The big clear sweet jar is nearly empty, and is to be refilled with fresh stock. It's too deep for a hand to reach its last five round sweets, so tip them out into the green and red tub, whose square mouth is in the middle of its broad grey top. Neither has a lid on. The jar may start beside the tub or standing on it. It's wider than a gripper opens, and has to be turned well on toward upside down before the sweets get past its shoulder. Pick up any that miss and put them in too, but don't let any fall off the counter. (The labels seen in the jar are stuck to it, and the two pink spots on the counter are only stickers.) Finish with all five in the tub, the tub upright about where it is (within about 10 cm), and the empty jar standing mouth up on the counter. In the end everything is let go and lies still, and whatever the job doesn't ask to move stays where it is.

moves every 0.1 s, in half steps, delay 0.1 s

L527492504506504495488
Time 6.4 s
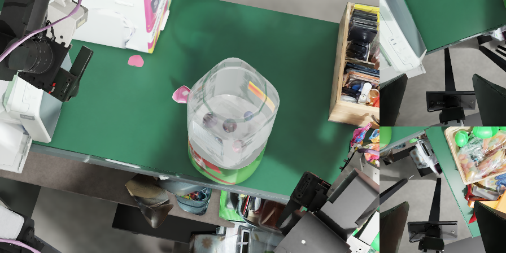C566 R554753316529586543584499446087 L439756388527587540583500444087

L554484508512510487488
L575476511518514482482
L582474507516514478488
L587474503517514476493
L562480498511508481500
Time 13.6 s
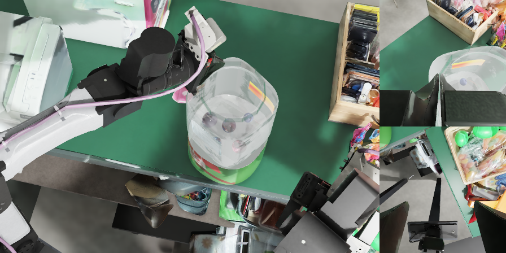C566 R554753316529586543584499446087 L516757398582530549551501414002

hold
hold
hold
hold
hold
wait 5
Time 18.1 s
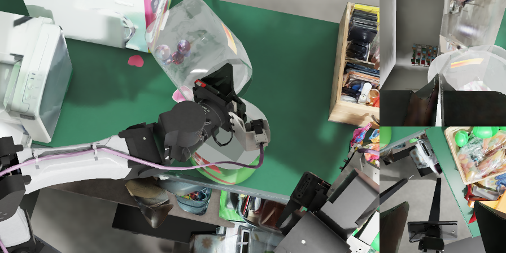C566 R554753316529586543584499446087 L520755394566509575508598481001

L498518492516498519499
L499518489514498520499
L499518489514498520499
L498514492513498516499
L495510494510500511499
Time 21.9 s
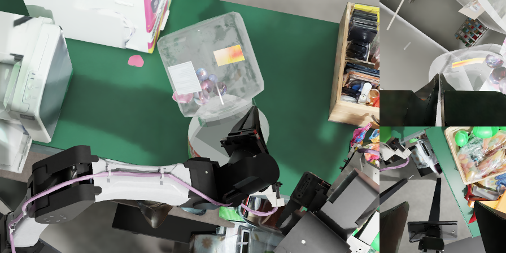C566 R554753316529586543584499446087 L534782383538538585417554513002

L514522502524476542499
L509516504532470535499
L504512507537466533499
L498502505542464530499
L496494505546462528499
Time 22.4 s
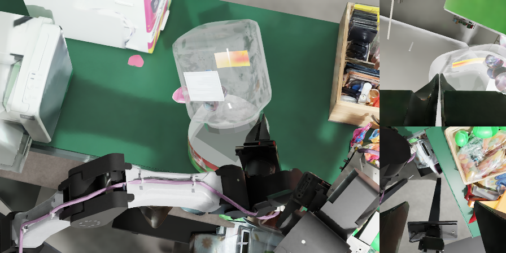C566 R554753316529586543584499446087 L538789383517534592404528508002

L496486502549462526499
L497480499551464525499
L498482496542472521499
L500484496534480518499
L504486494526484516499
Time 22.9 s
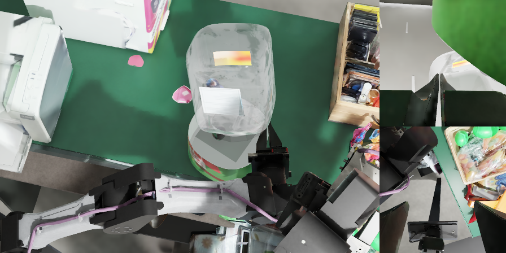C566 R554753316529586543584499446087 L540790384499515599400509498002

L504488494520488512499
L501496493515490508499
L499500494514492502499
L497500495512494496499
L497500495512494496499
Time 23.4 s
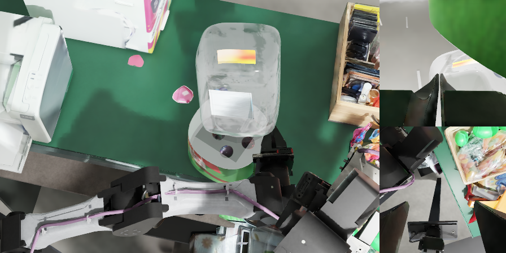C566 R554753316529586543584499446087 L541789383496511599400502496002

L495500496513494498499
L496502497510496497499
L498504496506498499499
hold
L497504499
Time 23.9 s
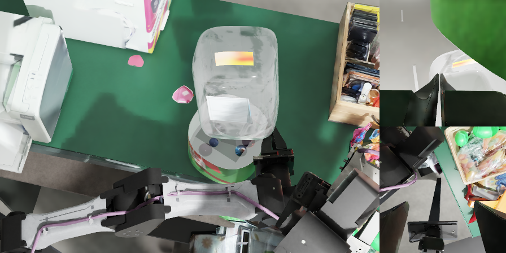C566 R554753316529586543584499446087 L541788383494506600400505494002

L497506499
L496506502501500506499
L498504501499500507499
L498496501
L498492501
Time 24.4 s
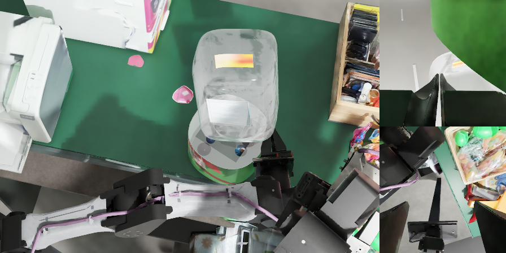C566 R554753316529586543584499446087 L541790383494506600400504494002

L498490501
L498490501
L498490501
L498490501
L500490500
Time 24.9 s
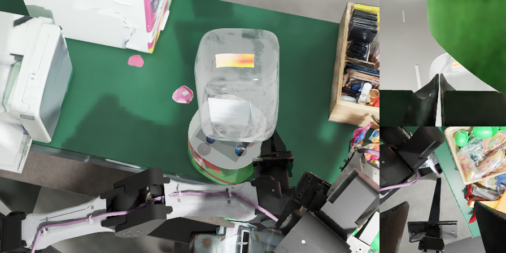C566 R554753316529586543584499446087 L540790383494506600400502494002

L500490500
L500490500
L501490502501500493499
L501490502501500493499
L501490502
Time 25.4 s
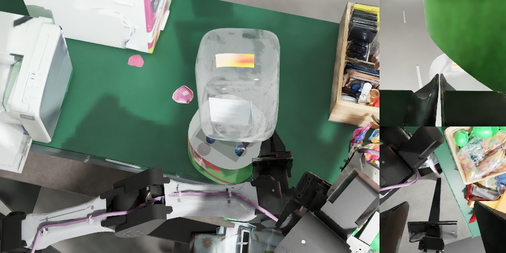C566 R554753316529586543584499446087 L540790383494506600400502494002

L500492500
L500492500
L498492501
L509490482496506497499
L518486461492512497499
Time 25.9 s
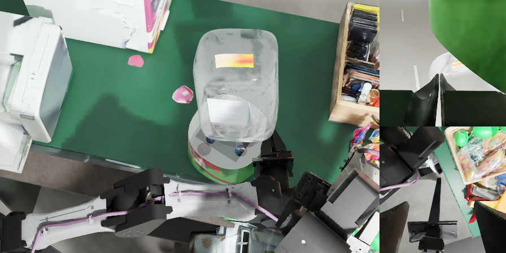C566 R554753316529586543584499446087 L541790383494506600400504494002

L513482478483516484499
L506480499475516468499
L482470536471510461499
L467470558471504461499
L454474564472500458499
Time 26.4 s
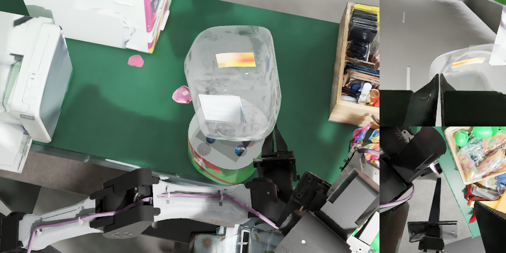C566 R554753316529586543584499446087 L540779381503515599403523499002

L450478560471500456499
L449484542472502454499
L451488527472502449499
L452494520472502449499
L454502519470500450499
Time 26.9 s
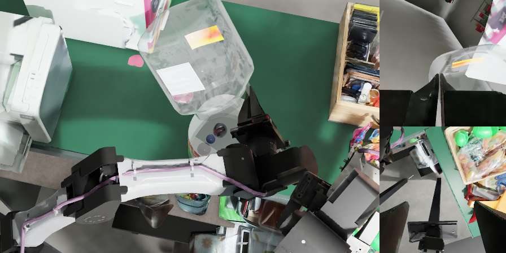C566 R554753316529586543584499446087 L528767390506525597415552492002

L453510517471500452499
L453514517469500453499
L454518515469500453499
L456516516468498451499
L458520515466498452499
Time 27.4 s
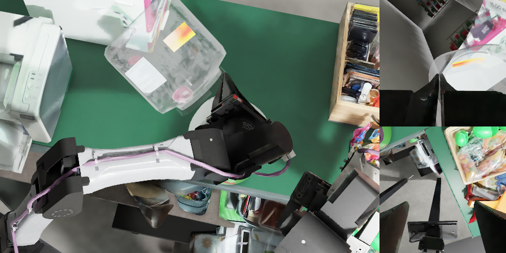C566 R554753316529586543584499446087 L516761393513534593438576481002

L459524516467500454499
L460528518466500455499
L463530519466502455499
L467530519465502453499
L469532518465504453499
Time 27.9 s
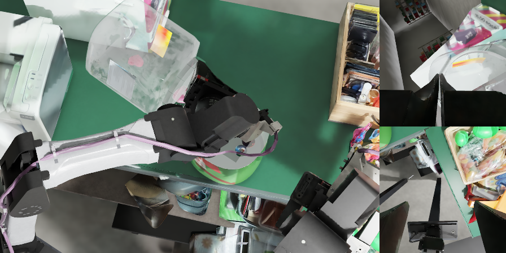C566 R554753316529586543584499446087 L504757398520542588466588466002

L473534518465504453499
L475536517463506454499
L479538515463506454499
L480538514463508454499
L483540511463508454499
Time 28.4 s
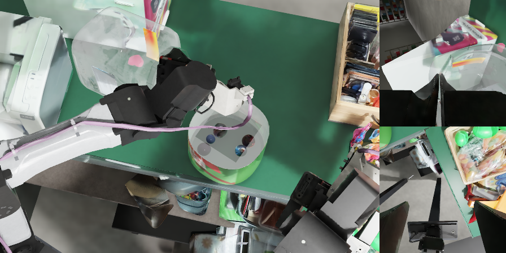C566 R554753316529586543584499446087 L494755403529546584494588454002

L485540510462510452499
L487542509462510452499
L488542508461510450499
L490542507461512450499
L491542505460512449499
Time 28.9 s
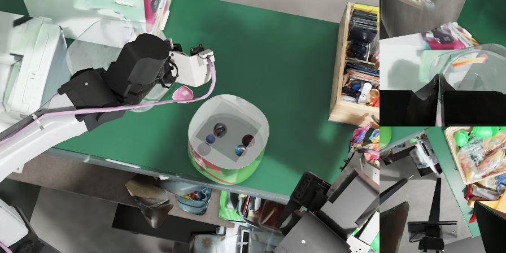C566 R554753316529586543584499446087 L482754409541547578526576441002

L490544503460514449499
L492544502462514448499
L491544500462514448499
L492544497459516447499
L491546496459518447499
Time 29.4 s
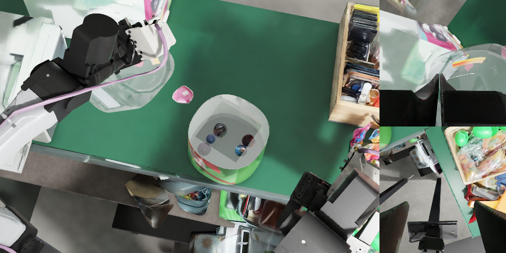C566 R554753316529586543584499446087 L471756415551543574550556434002

L493546495460518444499
L494554492460518444499
L495558489457520443499
L495576487458522445499
L501586484460522449499
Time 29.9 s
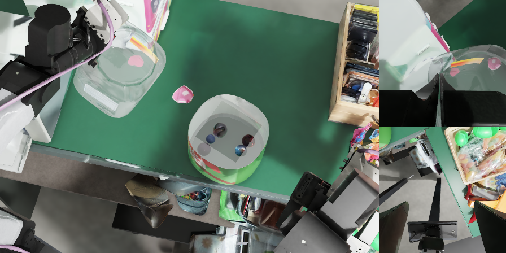C566 R554753316529586543584499446087 L461761420561534572567527431001

L512582476463524458499
L525578469468526469499
L529568469476524474499
L527568473477522482499
L523568475478520487499
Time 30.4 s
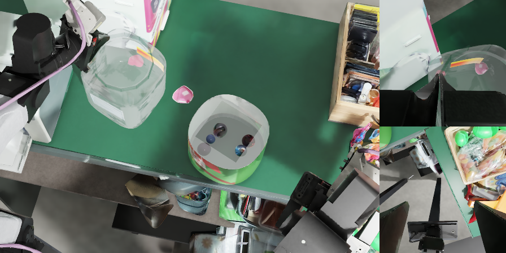C566 R554753316529586543584499446087 L459771420568530567568510427001

L522560477480520488499
L521558480481518489499
L521562480481518489499
L522562482482518491499
L519564481480518492499
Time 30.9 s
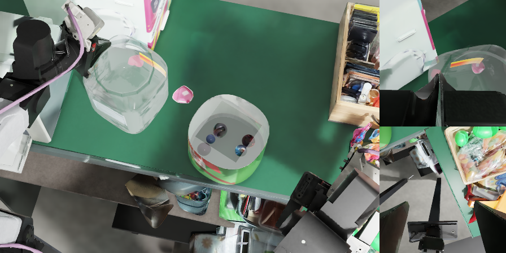C566 R554753316529586543584499446087 L459774419569528567567509427002

L519566481481516494499
L519558481481516494499
L519552481481516494499
L520548483481516494499
L520548483481516494499
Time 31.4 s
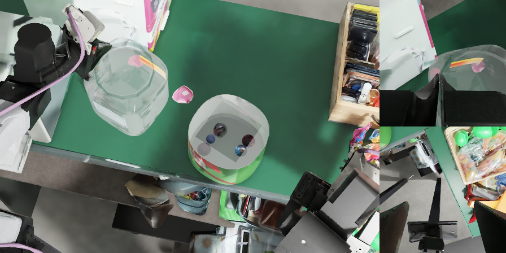C566 R554753316529586543584499446087 L459776419569528566567508426002

L520548483481516494499
L520546483481516494499
L518538482483516493499
L516520483490514494499
L513504486495510496499
L511498490498508496499
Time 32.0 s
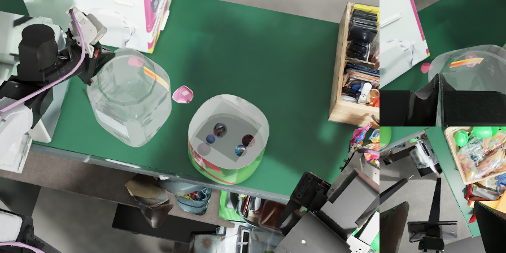C566 R554753316529586543584499446087 L461782417573532560564501423002

L506498495
hold
hold
hold
hold
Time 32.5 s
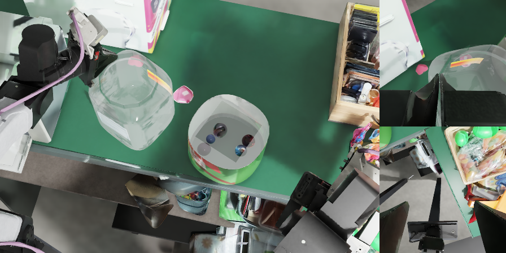C566 R554753316529586543584499446087 L462782417575531558562499421002

L499500503500498500529
L499500503500498500529
L498502501501500502521
L498504501
L498504501
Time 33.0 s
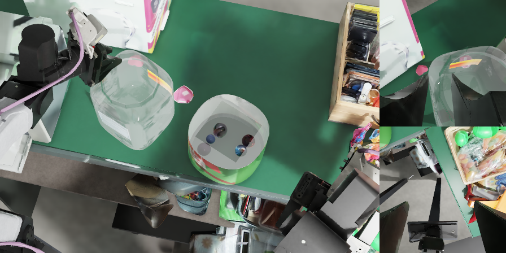C566 R554753316529586543584499446087 L462781417575531559562499421030

L498504501
L495482498
L491460496
L474418484504500500506
L460366480514500497506
L447350467521502496516
L442358458522504495513
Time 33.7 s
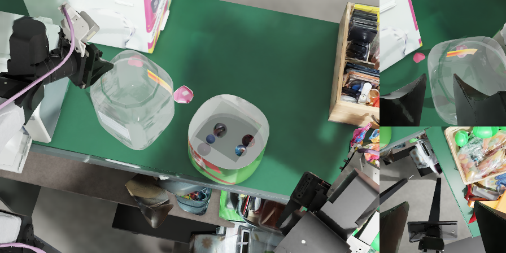C566 R554753316529586543584499446087 L455774412573537558564494423040

L463404467519506497507
L487438484517506498500
L502462495513506500500
L501470497511504499500
L501470497509504500500
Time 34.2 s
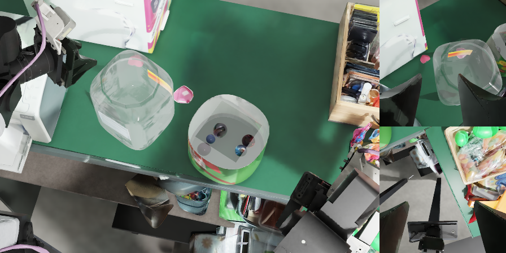C566 R554753316529586543584499446087 L451765408574533559563496423048

L499470498509502500500
L499472498509502500500
L499478498507502501500
L499486498
L500494500
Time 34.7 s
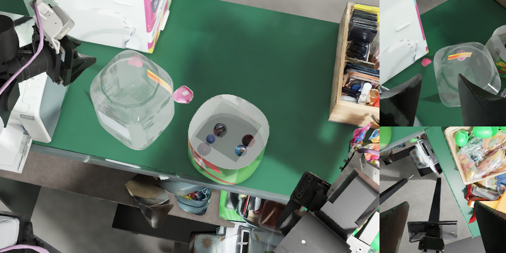C566 R554753316529586543584499446087 L451762408575531559562499421048

hold
hold
hold
hold
hold
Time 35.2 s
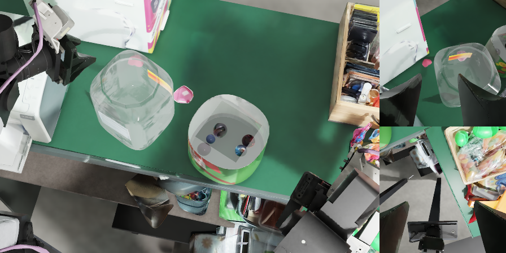C566 R554753316529586543584499446087 L451762408575531559562500421048

hold
hold
hold
hold
hold
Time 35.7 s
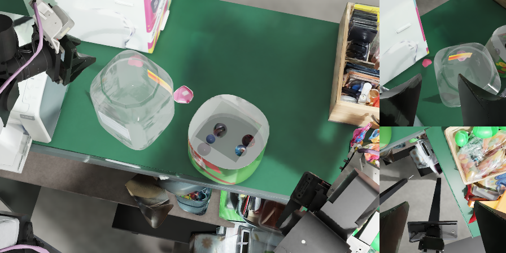C566 R554753316529586543584499446087 L451762408575531559562500421048

hold
hold
hold
hold
hold
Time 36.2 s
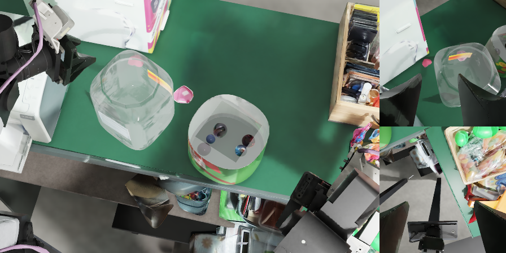C566 R554753316529586543584499446087 L451762408575531559562500421048

done
